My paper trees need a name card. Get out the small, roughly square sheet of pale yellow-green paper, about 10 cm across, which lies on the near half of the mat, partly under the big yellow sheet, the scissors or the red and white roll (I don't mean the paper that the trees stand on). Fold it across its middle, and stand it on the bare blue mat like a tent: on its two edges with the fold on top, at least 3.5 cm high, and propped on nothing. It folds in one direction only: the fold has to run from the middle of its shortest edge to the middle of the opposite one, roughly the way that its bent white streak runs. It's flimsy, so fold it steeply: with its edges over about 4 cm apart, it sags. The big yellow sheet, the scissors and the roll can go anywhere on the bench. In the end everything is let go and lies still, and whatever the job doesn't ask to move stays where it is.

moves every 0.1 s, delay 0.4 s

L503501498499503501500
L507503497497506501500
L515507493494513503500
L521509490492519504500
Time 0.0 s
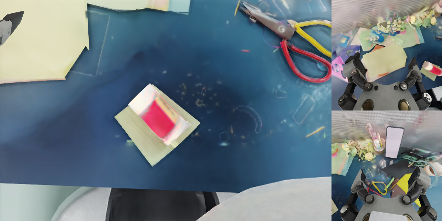C580 R610663332490557581599501512120e619659209 L463658305522558578596502471121e468646184

L525510488491524505493
L527512486490526506493
L529513485490527508492e445472517
L530513485491527509495e442466522
L529515483491527510494
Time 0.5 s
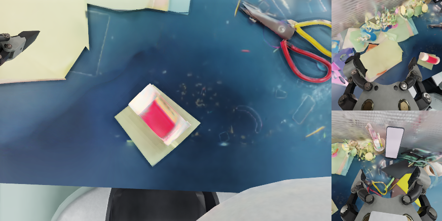C580 R610663332490557581599501512120e619659209 L472661300538567563585502447119e457642187

L530514484492527511500
L530513485494528511494e463468543
L530512485495528512500e466466549
L527514484495528513494
L529512485497528513500
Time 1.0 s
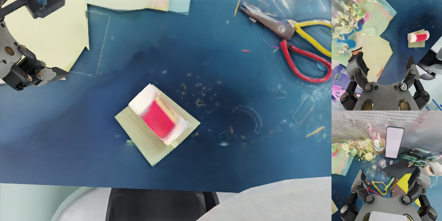C580 R610663332490557581599501512120e619659209 L487668292549582530551502414108e435630200

L531511487499527513494
L533510487500527512500e510504548
L534510486501528511494e511499549
L530511487503528512500
L531511487504528512494
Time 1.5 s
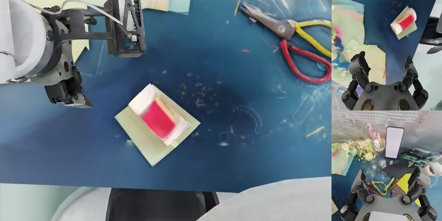C580 R610663332490557581599501512120e619659209 L501675284536593503503501400100e428623223

L531511486505528512500e518481558
L529513487506527512494
L527515488506526511500
L522519490505521508500
L516523493504516507500
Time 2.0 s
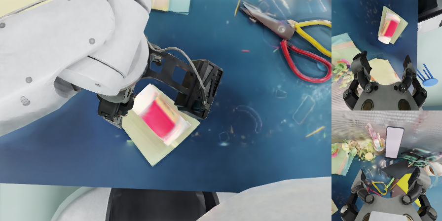C580 R610663332490557581599501512120e619659209 L517681276515599495456502410092e437622247

L509521494501508504500e516498515
L504517497500504502500e508494511
L499508501
L499503500
hold
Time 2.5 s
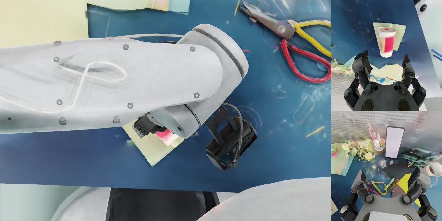C580 R610663332490557581599501512120e619659209 L527690271501600500429501429088e448619263

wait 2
L501503500
L501507501
L500515501
L500521500e504495506
L500524499e505493509
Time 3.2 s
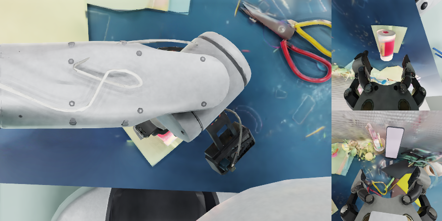C580 R610663332490557581599501512120e619659209 L527692272500600501429501430088e450618266

L498523502
L498519500
L499516498e505496506
L500511498e505490510
L498506502
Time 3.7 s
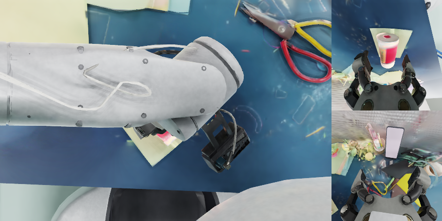C580 R610663332490557581599501512120e619659209 L527702273500600501429501430088e452618267

L499502501501501500460
L500501500500501500460
L500500499500500500460
L500500500500500500460
L500500500500500500460
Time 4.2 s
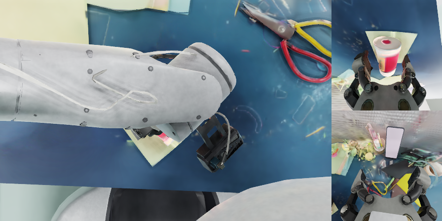C580 R610663332490557581599501512120e619659209 L527707272500600501428501430076e453617269

L500500500500500500461
L500500500500500500461
L500500500500500500461
L500494500
L500488500
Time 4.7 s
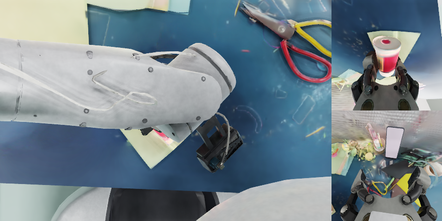C580 R610663332490557581599501512120e619659209 L527707272500600501428501430039e453617269

L500480501e500479512
L500476503e500474514
L499484504
L500495502
hold
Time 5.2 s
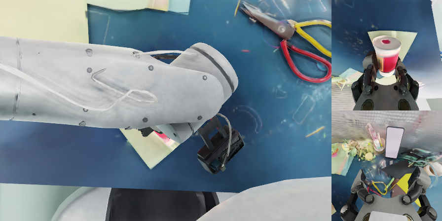C580 R610663332490557581599501512120e619659209 L527704271500600500428500430039e453615269

hold
hold
hold
hold
hold
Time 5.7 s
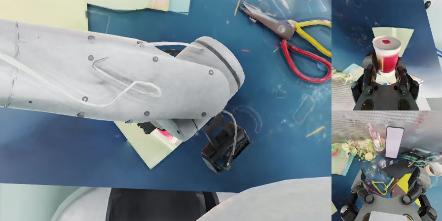C580 R610663332490557581599501512120e619659209 L527699272501600500428501431039e453609273

hold
hold
hold
hold
hold
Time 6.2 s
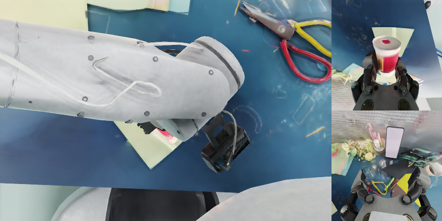C580 R610663332490557581599501512120e619659209 L527699272501600501428501430039e453609273

hold
hold
hold
hold
hold
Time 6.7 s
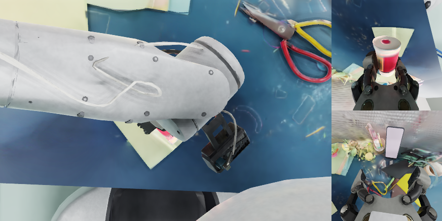C580 R610663332490557581599501512120e619659209 L527699272501600501428501430039e452609272

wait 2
L491500499
L483500498
L473501496
L467501495e473485486
L465501494e474483485
L465500495
L464501495
L463501495
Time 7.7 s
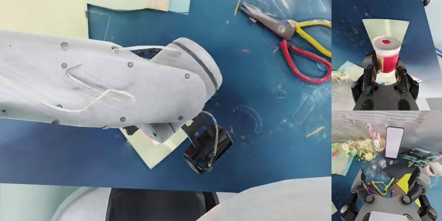C580 R610663332490557581599501512120e619659209 L517699271501600500428501430039e445606267

L476500496
L477500496e487485488
L471501496e484482483
L465501496
L476500496
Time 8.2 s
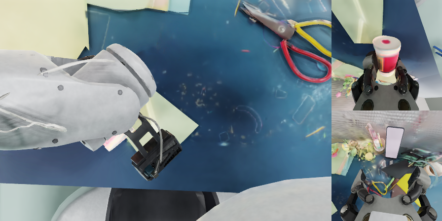C580 R610663332490557581599501512120e619659209 L500700270500600501429501430039e432600257

L483503497
L485506498e496491495
L484507497e497491498
L486505499
L491504500
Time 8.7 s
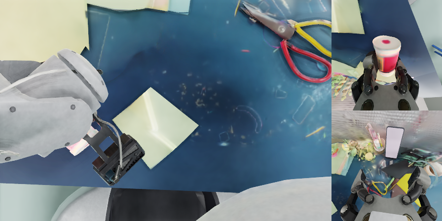C580 R610663332490557581599501512120e619659209 L489700268501600501428501431039e425594250

L496505500
L498506500
L499507499e505497510
L500507499e506496512
L499506500
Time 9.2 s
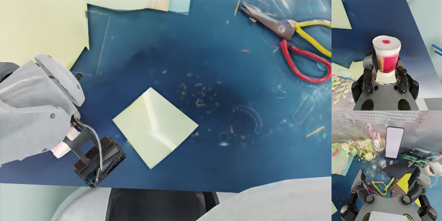C580 R610663332490557581599501512120e619659209 L483703268501600501428501430039e424591248

L500504500
L501503500
L501503499
Le503498505
Le502497505
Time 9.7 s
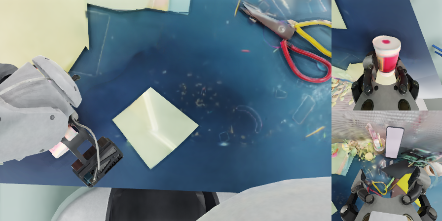C580 R610663332490557581599501512120e619659209 L482706268500600501429501430039e426591251

hold
L501499501500500500540
L501500501500500500540
L501500501500501500540
L500500501500501500523
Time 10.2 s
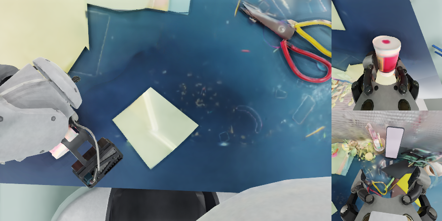C580 R610663332490557581599501512120e619659209 L482707267500600501428501430039e426590252

L500499500500500500509
hold
hold
hold
hold
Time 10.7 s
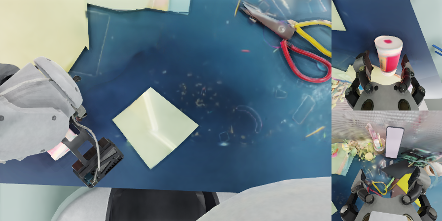C580 R610663332490557581599501512120e619659209 L483707267500600500428501430085e426590252

L500496500
L500491500
L501481500
L502473501
L510471503
L517473504e504485508
L527482503501501499510e514490525
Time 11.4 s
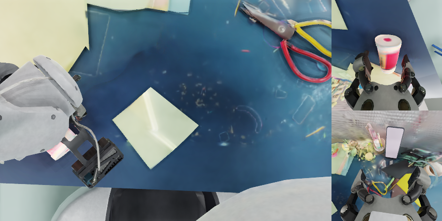C580 R610663332490557581599501512120e619659209 L482703267500600500428500431086e426588252

L533491503501501500510
L525497501500501500507
L527499501500502500510
L532501501500501500509
L532501501500501500505
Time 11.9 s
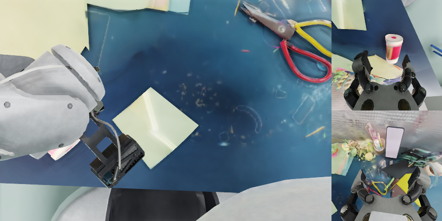C580 R610663332490557581599501512120e619659209 L492693268500600501429500430094e429584256

L531502502500501500509
L535502502500501500508
L532502502500501499505
L529504501500500499507
L526507501500500500507
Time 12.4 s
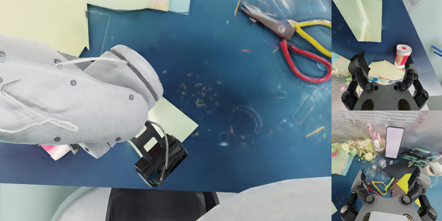C580 R610663332490557581599501512120e619659209 L506693268500600500428500430105e440587269

L524507500500501500505
L516504500e512512505
L511506500e508512502
L510508500
L508508500
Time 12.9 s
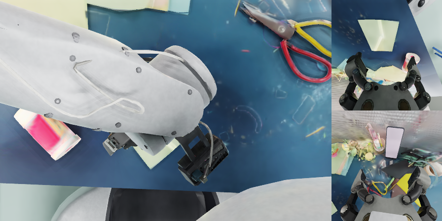C580 R610663332490557581599501512120e619659209 L520695268500600500428500431116e452591277

L507507500
L506506500
L505503500
L503504500
L502506500
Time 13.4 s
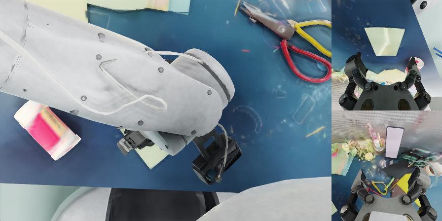C580 R610663332490557581599501512120e619659209 L524698268500600500428500431117e457595279

L501507499
L501506499
L501503499
L500502499
hold
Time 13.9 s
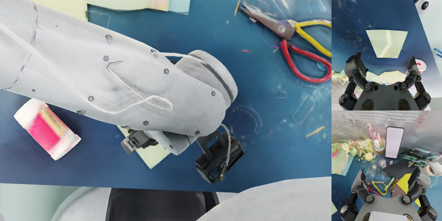C580 R610663332490557581599501512120e619659209 L525700269501600501428501431117e458597279

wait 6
L501502500
L501505499
L501507499
L500504499
L500504500
L500505500
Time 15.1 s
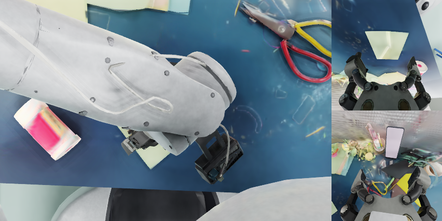C580 R610663332490557581599501512120e619659209 L525702268501600501428501431117e459598279

L500507499
L500504499
L500504499
L501505500
L501507499500499500500
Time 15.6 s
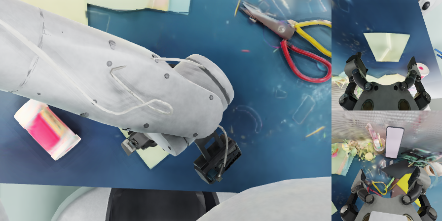C580 R610663332490557581599501512120e619659209 L525705268501600500428501431117e459600279

L501504499
L500504499
L500505500
L500507500
L500504500
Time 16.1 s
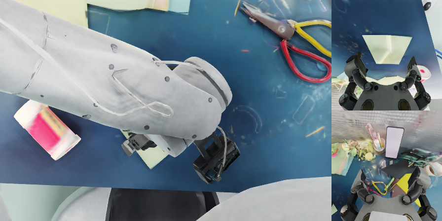C580 R610663332490557581599501512120e619659209 L526707268501600500428501430117e460602279

L500504500
L500505500
L500506499
L500504499
L500503499
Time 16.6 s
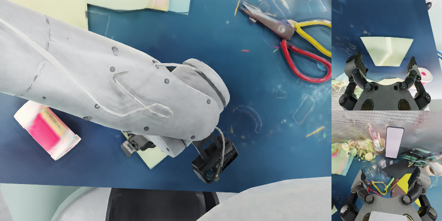C580 R610663332490557581599501512120e619659209 L526709268501600501428501430117e461603279

L500503500
L500504500
L500500500
hold
L500499500
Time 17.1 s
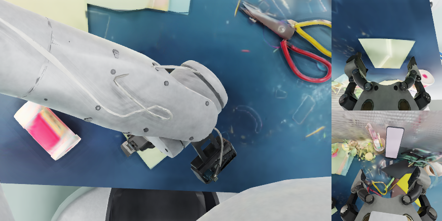C580 R610663332490557581599501512120e619659209 L526711268501600500428501430117e461604278

L499499500
hold
L499497500
L499494500
L500494500500500500483
L500495501500500500483
L500495502501500500471
L500495502501500500480
L501495501500500500468
L500496502500500500474
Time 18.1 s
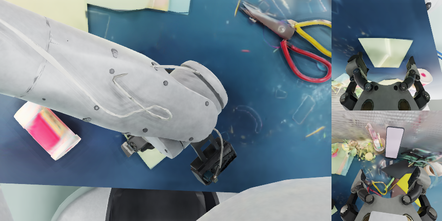C580 R610663332490557581599501512120e619659209 L525710267501600500428500430102e461603279

L500498502500500500477
L499499502501499500478
L499500502501499500479
L499500502500500500479
hold
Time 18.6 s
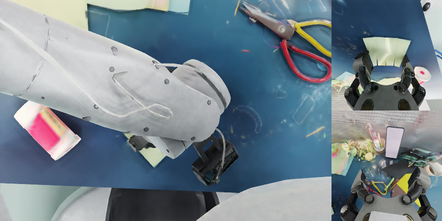C580 R610663332490557581599501512120e619659209 L526708267501600500428500431085e460602279

L500501502
L499501502
L499501502
L499501502501499500514
L499502502501499501513
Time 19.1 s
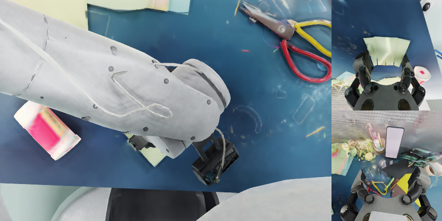C580 R610663332490557581599501512120e619659209 L526707267501600500428500431084e460602279

L499504501501499501525
L500505500500500500517
L500505500500500500516
L500505500500500500508
L500503499
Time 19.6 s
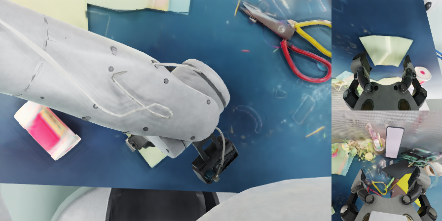C580 R610663332490557581599501512120e619659209 L525708268500600501429501430100e460602279

hold
hold
hold
hold
hold
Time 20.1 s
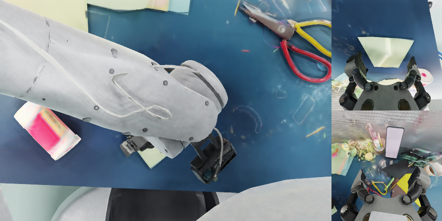C580 R610663332490557581599501512120e619659209 L525710268500600501429501430116e461603278

hold
hold
hold
hold
hold
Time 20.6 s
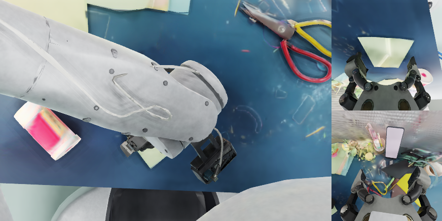C580 R610663332490557581599501512120e619659209 L525710268500600501429501430116e461603278

hold
L501501500
L503502500499501500500
L502502501
L501502501
hold
L501502500
L501502500
L500502499
L500500500
hold
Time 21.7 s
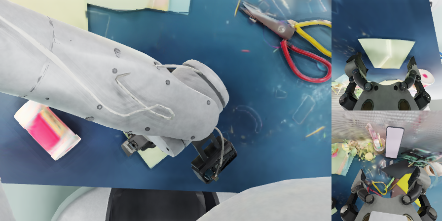C580 R610663332490557581599501512120e619659209 L526711268500600500428500430116e461604279

L500499500
L499498500
L499498500
L499498500
hold
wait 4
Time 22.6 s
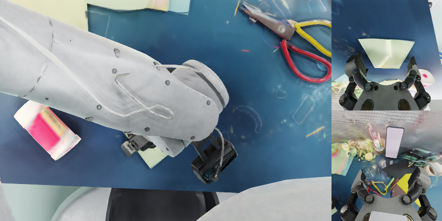C580 R610663332490557581599501512120e619659209 L526711268500600500428500431116e461604279

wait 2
L500499500500500500494
L500498500501500500494
L500498501501500500490
L500499500500500500493
L500499501500500500490
L500500500500500500493
L500499500500500500488
L500498500500500500491
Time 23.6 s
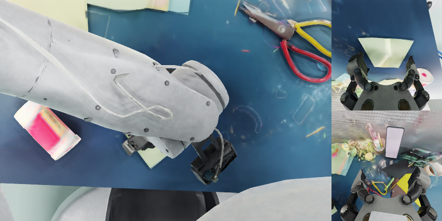C580 R610663332490557581599501512120e619659209 L525710268500600501428500431106e461603279

L500497500500500500485
L500497501500500500489
L501497501500500500483
L501497501500500500488
L500497500500500500483
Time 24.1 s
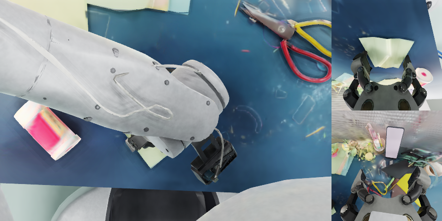C580 R610663332490557581599501512120e619659209 L525709268500600500428500431089e461603279

L500497500500500500489
L500498500500500500494
hold
hold
hold
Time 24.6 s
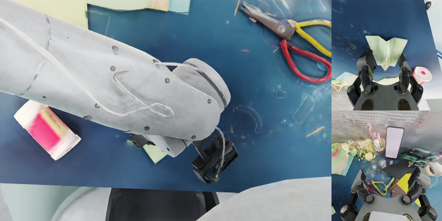C580 R610663332490557581599501512120e619659209 L525708268500600500428500430064e461602279

L500497500
L500494500
L501493500
L501493501
L500496501500500500460
L500498501500500500460
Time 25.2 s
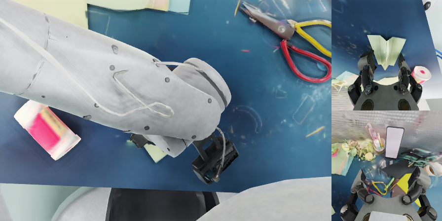C580 R610663332490557581599501512120e619659209 L525707268500600500428500430063e460602279

L500500500500500500460
L500500500500500500467
L500500500500500500479
L499501499500500500493
hold
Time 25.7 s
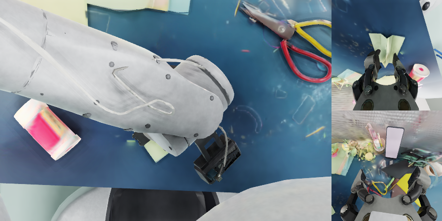C580 R610663332490557581599501512120e619659209 L525705268500600500428500430021e460600279

hold
hold
L500494499497500497499
L500488499494500494499
L501484502502500490499
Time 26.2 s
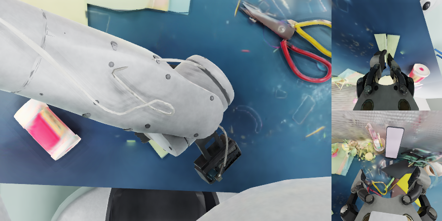C580 R610663332490557581599501512120e619659209 L526705268500600501428501431002e459600279

L503483505512499487499
L502485498513499486499
L500488497512499487499
L499493497512498487499
L500496497512499487499e473509473
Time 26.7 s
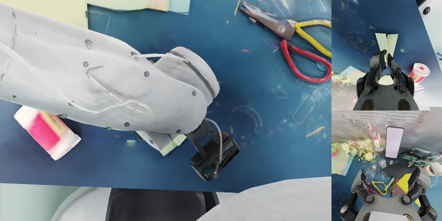C580 R610663332490557581599501512120e619659209 L526700269513599504429513431002e451598275

L498500495506499493499e483508482
L498501495
L501499499494501505499
L500499500489502511499
L504496507489502512499
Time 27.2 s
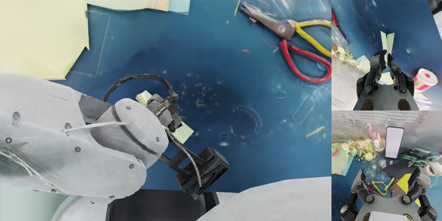C580 R610663332490557581599501512120e619659209 L526696269533591524436540435002e439599266

L504497506489501512499
L504497506489501513499
L504497506488502513499
L504497506488502512499
L503498506489502513499
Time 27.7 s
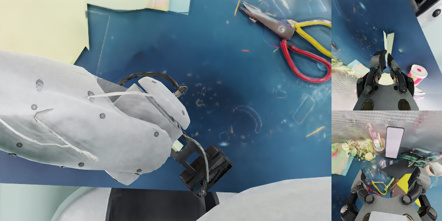C580 R610663332490557581599501512120e619659209 L525697266516599505430515430002e446598272

L503498505489502513499
L503498505488502513499
L502499505494501507499
L502500505
L501500502506500494499
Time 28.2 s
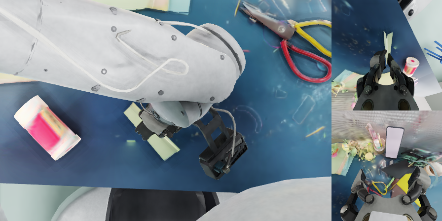C580 R610663332490557581599501512120e619659209 L524697266493598483428484432002e460596280

L502500502512499489499
L502500498513498486499
L502501497512499485499
L501500496506500491499
L500499496
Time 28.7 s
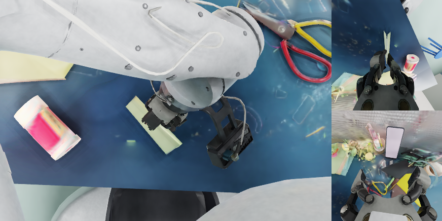C580 R610663332490557581599501512120e619659209 L525697269492599485428484432002e464595281

L501499500
hold
hold
L501502501
L501504500
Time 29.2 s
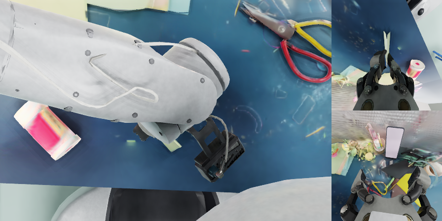C580 R610663332490557581599501512120e619659209 L525697268505600495428500431002e453597277

L500504500
L500504499
L501504500
L501503499
hold
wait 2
